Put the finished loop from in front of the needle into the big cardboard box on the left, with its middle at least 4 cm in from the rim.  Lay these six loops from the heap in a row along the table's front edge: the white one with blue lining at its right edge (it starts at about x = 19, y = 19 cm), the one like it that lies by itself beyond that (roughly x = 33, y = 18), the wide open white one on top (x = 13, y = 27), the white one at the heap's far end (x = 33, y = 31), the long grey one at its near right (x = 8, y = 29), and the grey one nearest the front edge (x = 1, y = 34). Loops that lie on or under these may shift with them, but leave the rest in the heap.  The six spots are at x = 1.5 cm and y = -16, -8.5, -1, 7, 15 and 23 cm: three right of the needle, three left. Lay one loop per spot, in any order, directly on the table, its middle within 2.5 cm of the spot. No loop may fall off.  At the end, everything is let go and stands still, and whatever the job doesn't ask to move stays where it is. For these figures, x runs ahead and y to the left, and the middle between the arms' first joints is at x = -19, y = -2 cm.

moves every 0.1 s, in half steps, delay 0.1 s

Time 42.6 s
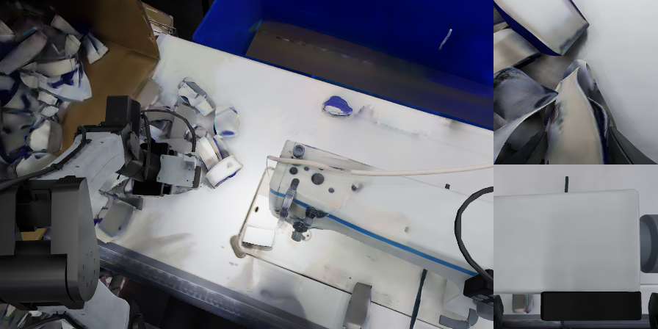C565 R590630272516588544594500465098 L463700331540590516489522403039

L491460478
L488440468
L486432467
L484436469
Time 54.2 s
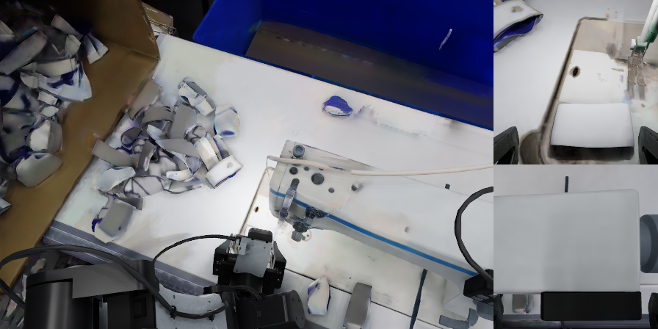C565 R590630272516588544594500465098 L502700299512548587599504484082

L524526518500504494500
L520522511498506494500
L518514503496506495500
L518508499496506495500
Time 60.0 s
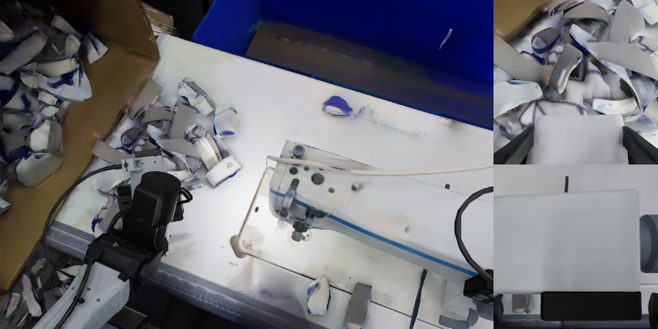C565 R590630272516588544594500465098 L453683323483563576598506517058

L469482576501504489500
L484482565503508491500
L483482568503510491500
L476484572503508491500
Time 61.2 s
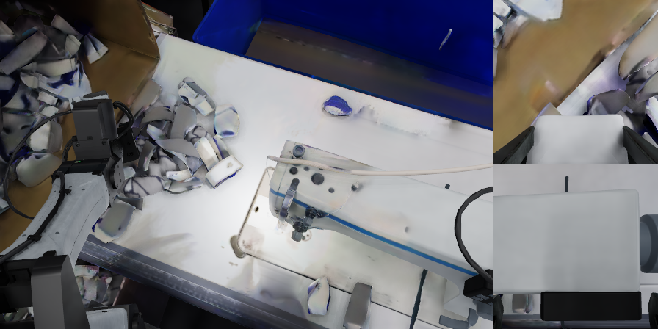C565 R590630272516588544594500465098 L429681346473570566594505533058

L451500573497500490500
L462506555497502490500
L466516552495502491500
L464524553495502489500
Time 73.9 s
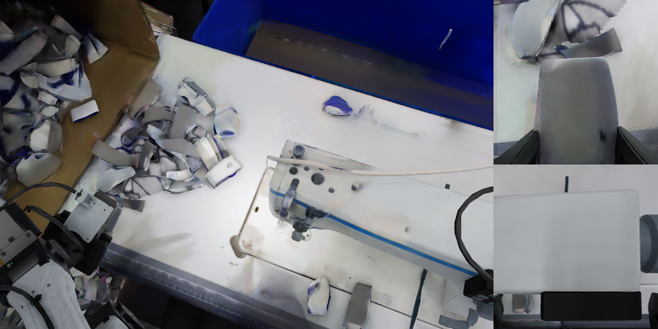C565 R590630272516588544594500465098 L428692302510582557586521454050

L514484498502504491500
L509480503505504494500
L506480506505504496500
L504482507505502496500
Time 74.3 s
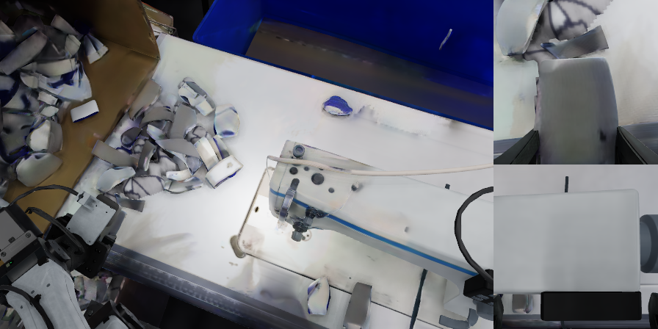C565 R590630272516588544594500465098 L430692301513582555586518452050

L502486506
L501492502
hold
hold
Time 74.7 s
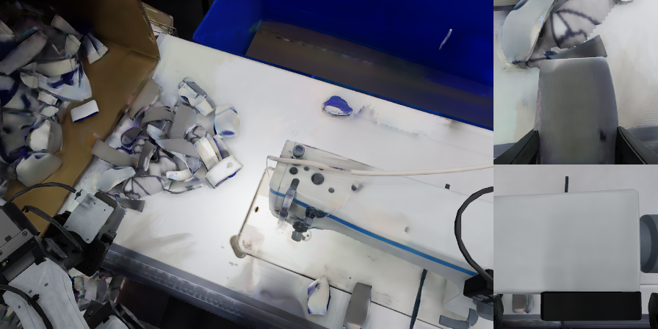C565 R590630272516588544594500465098 L430690301515581556586517452050

hold
hold
L524496503500498500500
L550494508501498498500
L577494506500494494500
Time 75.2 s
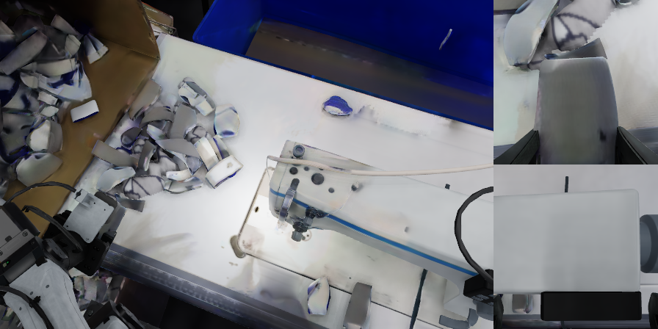C565 R590630272516588544594500465098 L432688302515580558585519452050

L584508495492486488500
L582522488487478485500
L544530487484474488500
L537530485484470490500
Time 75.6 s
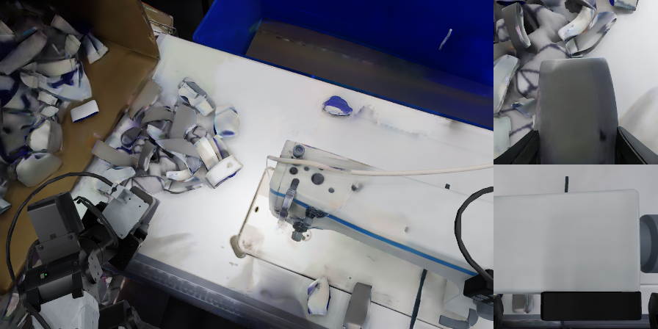C565 R590630272516588544594500465098 L451683304524576561582517446050

L537528485488466493500
L562524483492472494500
L533520492495470497500
L523522493495462497500
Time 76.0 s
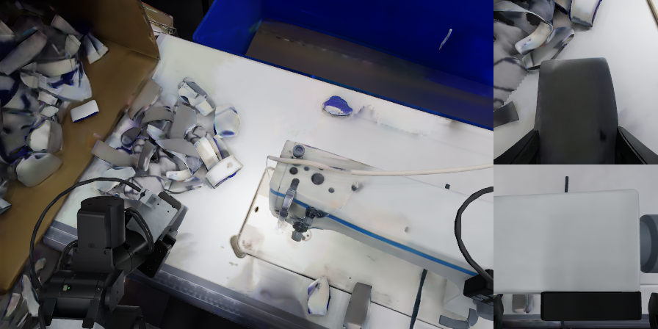C565 R590630272516588544594500465098 L462684300528577558583511445050

L525524492498458499500
L548520487501466498500
L523514501506462498500
L519512509508456498500
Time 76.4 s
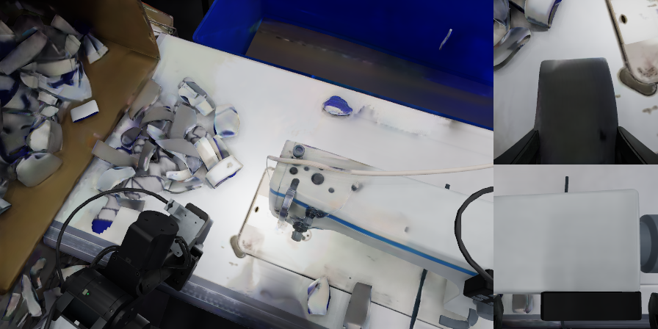C565 R590630272516588544594500465098 L474686293530579553584505446050

L530508510511456495500
L556504500515466493500
L539494513518466490500
L543484518521462485500
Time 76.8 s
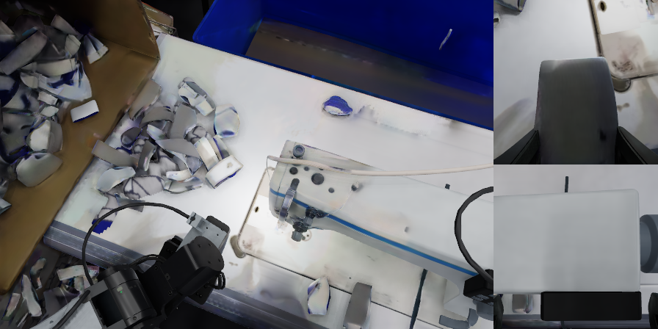C565 R590630272516588544594500465098 L481690289525582551586505450050

L558474518523462480500
L581474505523470480500
L562478512521472481500
L562478511523472478500
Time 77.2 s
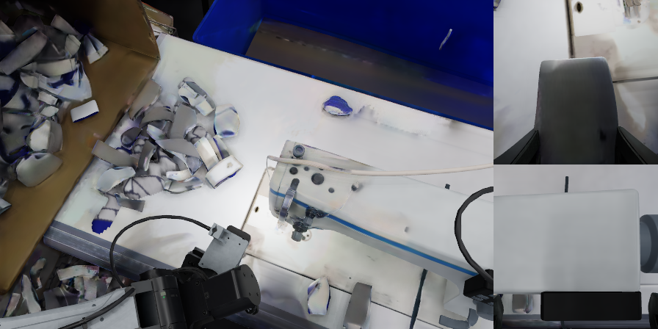C565 R590630272516588544594500465098 L490691285522582553589505456050

L566476505524474476500
L586478493523478478500
L565480501521478481500
L563488502521478481500
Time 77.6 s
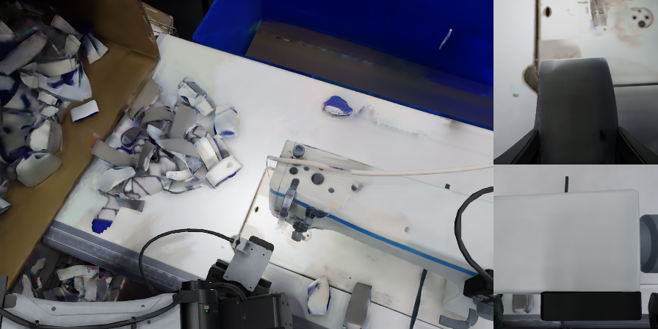C565 R590630272516588544594500465098 L500691281522580556592503460050

L563492502521480479500
L568500496522484483500
L553494503520484483500
L537502512520486483500
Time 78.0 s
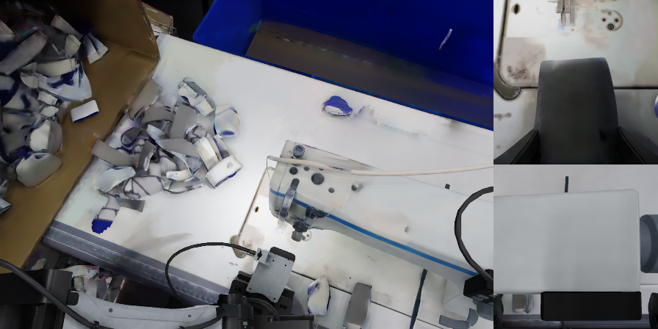C565 R590630272516588544594500465098 L509693278522578558594500465050

L525510522521488485500
L517518522520490490500
L511520522519492492500
L503518524519492494500
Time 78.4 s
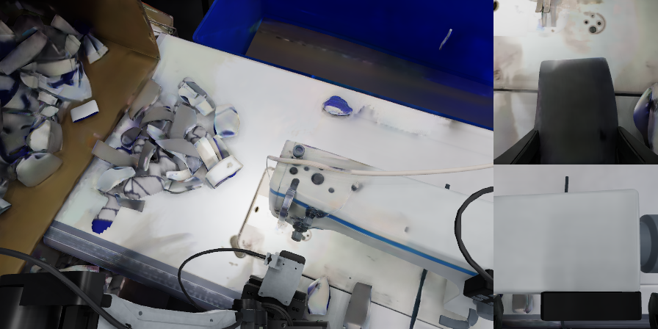C565 R590630272516588544594500465098 L514695278524577559594496467050

L495518525520492496500
L490522524518492499500
L487522525519494501500
L487522527519494501500
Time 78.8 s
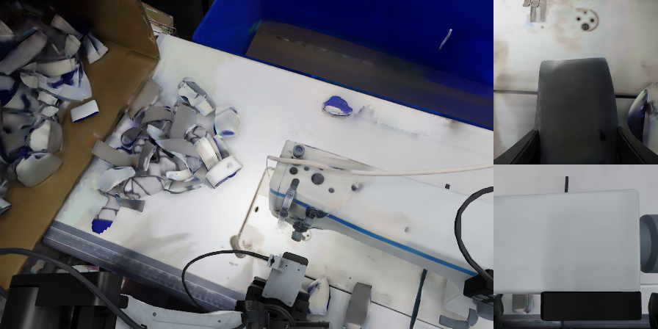C565 R590630272516588544594500465098 L516698278526576559594493467050

L487518527519492501500
L485512527519492501500
L485506526520494502500
L482504524518494503500
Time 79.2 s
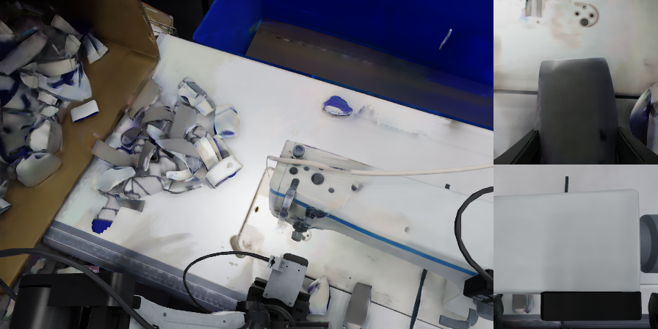C565 R590630272516588544594500465098 L517700278527576559594492467050

L480504525518494505500
L478504525518494505500
L482502522518494503500
L487498519515494502520
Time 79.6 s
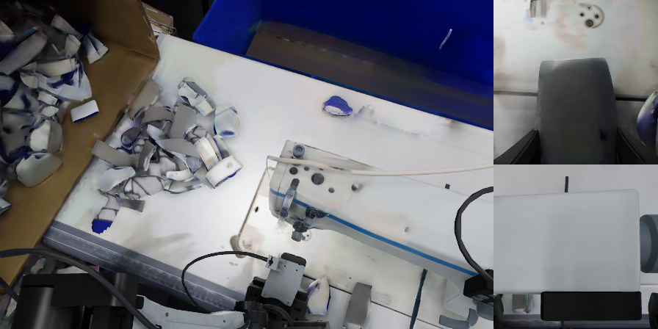C565 R590630272516588544594500465098 L515701279526575561595494468050

L496494514511496501520
L498494509508498500512
L499496504
hold
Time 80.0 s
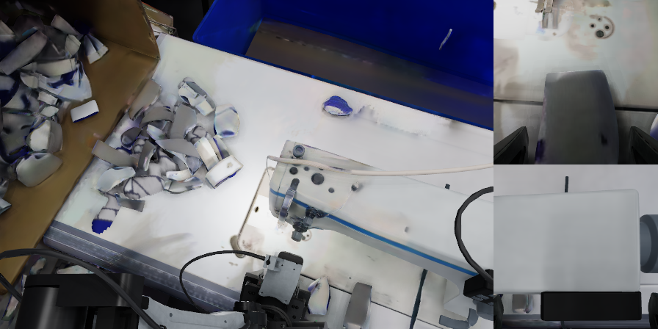C565 R590630272516588544594500465098 L514701281524571566595496469069

hold
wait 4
L492480481
L488460466
L467440473499502502500
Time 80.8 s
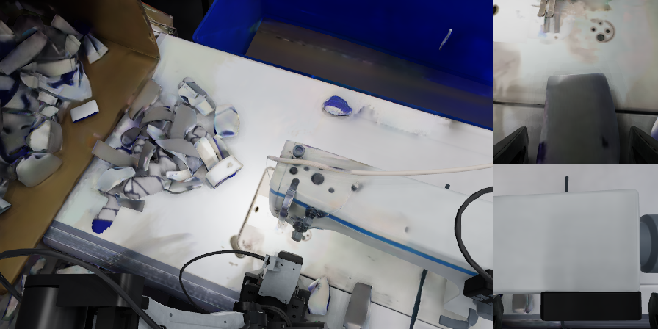C565 R590630272516588544594500465098 L513700280524571566595497469069

L452424485499502502500
L436436517500502506495
L426458539500506513495
L414482553500510521494
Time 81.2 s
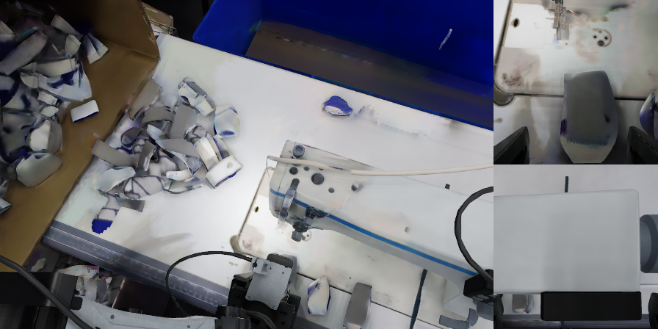C565 R590630272516588544594500465098 L508690279527570566594494467066

L430498538497512524494
L445500531494522523494
L450500536494528521494
L443498547493530519495
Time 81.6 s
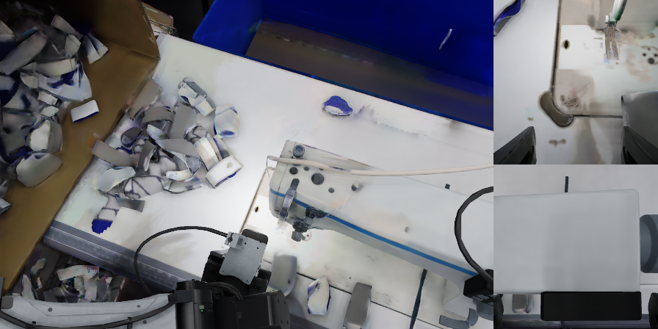C565 R590630272516588544594500465098 L496688289520571567594505467058

L468494531493530512500
L484494530495538512500
L487496539495544510500
L477492555497544509500
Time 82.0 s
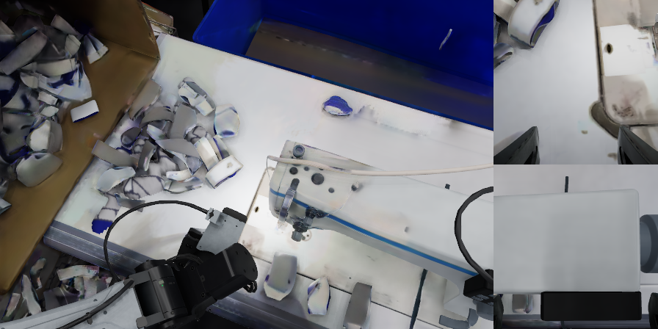C565 R590630272516588544594500465098 L485688297517574565591514461054

L497486539499544502500
L519482542502552499500
L527478555504554499500
L521474575506552500500
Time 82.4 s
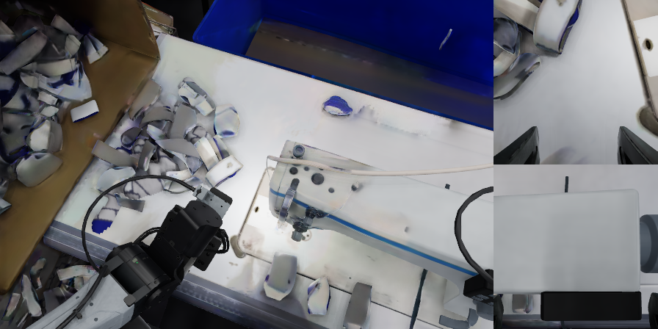C565 R590630272516588544594500465098 L477689306517578561585520451054

L532466564509548495500
L549452573515548489500
L557446577519546486500
L555450584519540488500
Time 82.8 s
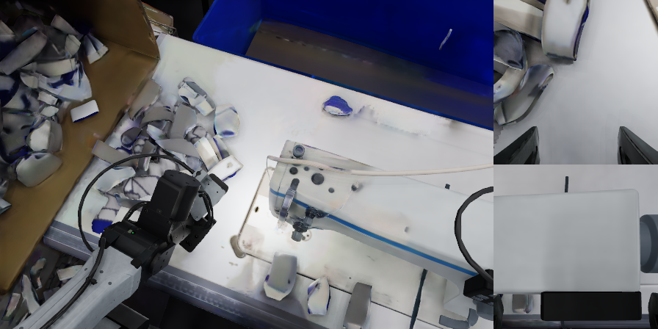C565 R590630272516588544594500465098 L474692314519582554575523438054

L552452576519534488500
L548450563519530486500
L545458553516524485500
L541464546514518485500
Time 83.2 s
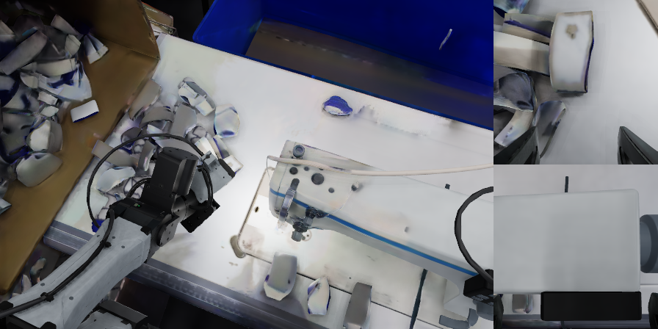C565 R590630272516588544594500465098 L476692322523581553567526431054

L541470540514514483500
L539470538514512483500
L539468538514512483500
L538470536512512484500
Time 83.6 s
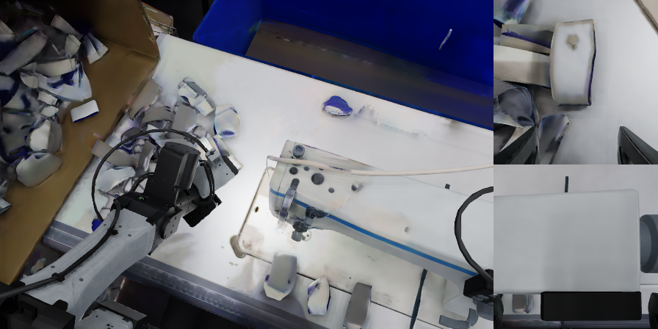C565 R590630272516588544594500465098 L478694325525581553564527428054

L536470537512510484500
L536466535513510481500
L535460533513508481500
L534458529513508481500
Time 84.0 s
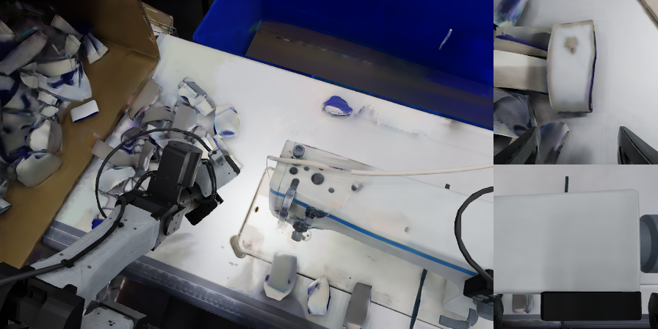C565 R590630272516588544594500465098 L478695326525581553564527428054

L533460526511508482500
L532462524509508483500
L532462524509508483500
L527466521508508485500
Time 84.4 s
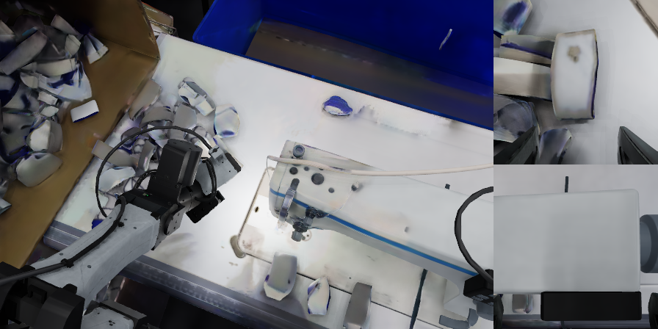C565 R590630272516588544594500465098 L479694327527580554564527428054

L519478513505506490500
L511492503502504493500
L506498498
hold
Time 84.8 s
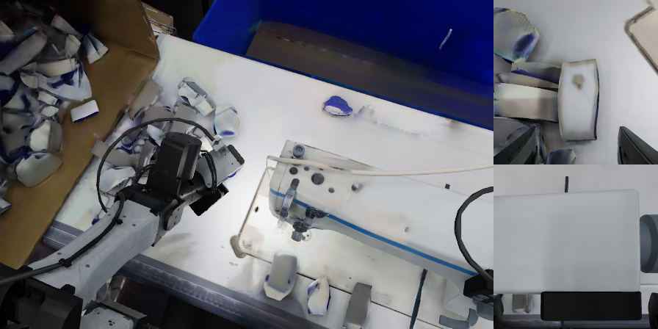C565 R590630272516588544594500465098 L482690330533576556563526427054

hold
L498504499
L496502499
L496502499
L498504499
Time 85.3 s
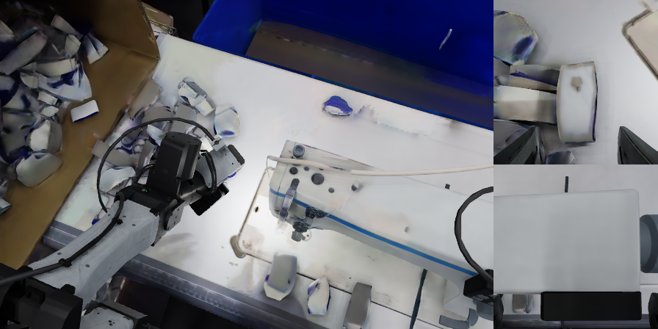C565 R590630272516588544594500465098 L483690330534576556563526427054

L499502498
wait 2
L507516508
L516530518499498502500
L520538525
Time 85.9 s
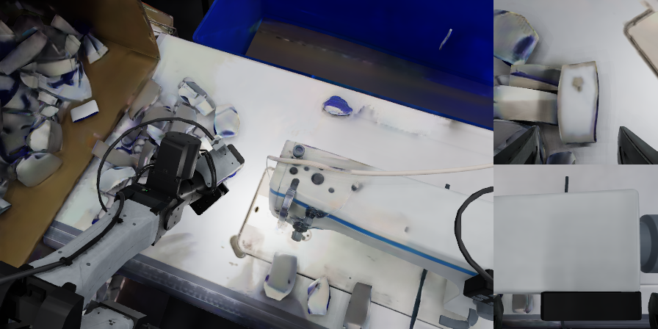C565 R590630272516588544594500465098 L483691330534576555563525427054

L522534531502494501500
L521516533506494500500
L519506536510494499500
L515502535510494499500
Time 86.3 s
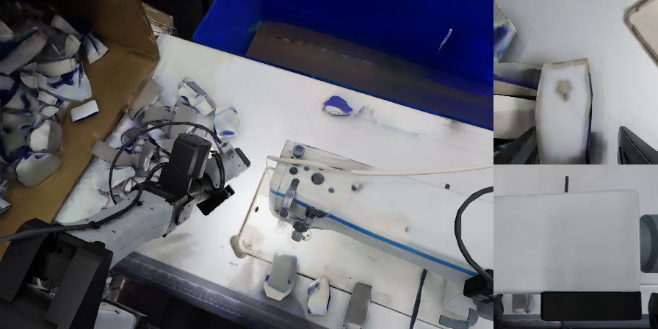C565 R590630272516588544594500465098 L485699333533578553562524425054

L514504533508494500500
L513506529506494500500
L513508528506494500500
L509502522506494498500
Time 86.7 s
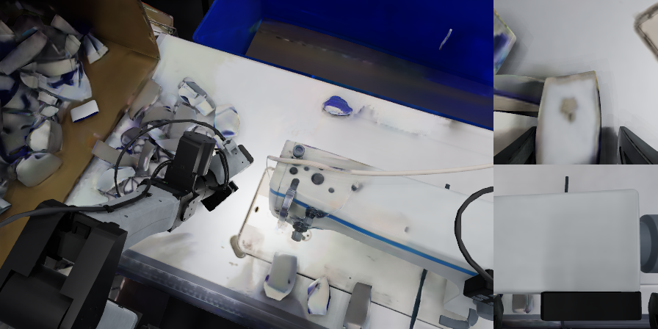C565 R590630272516588544594500465098 L487701335533578554563524426054

L507496517504494499500
L506494513504496501500
L503494511
L503496510502496501495
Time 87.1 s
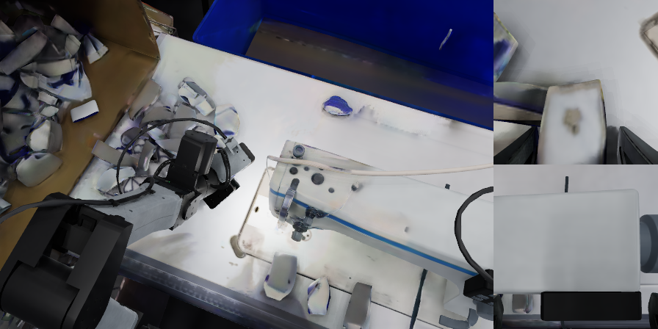C565 R590630272516588544594500465098 L487702337534577555563525427054

L502498508502496501495
L502498508502496501494
L501498504501496502494
L499500502500498500494
